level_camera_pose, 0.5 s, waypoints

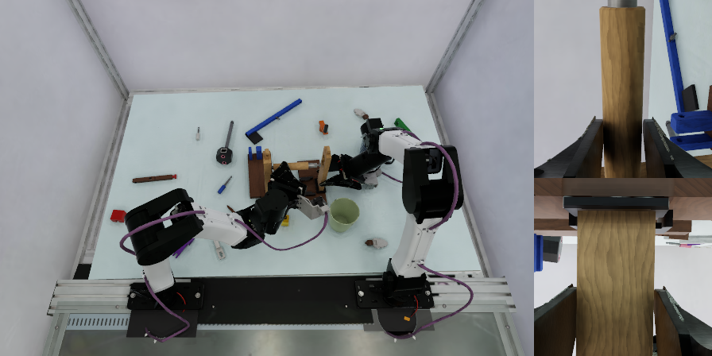R 148 895 515, -65 75 -5, 7 0 -100, 40. L 31 812 496, 45 16 88, 1 98 -18, 22. Camera 961, -2 87 50, 100 3 0
R537724379435575495507500400040 L508703374545516588501598482022

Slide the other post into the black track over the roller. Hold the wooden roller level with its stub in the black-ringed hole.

R536724379435576495507500400000 L506702374545515588501598482000
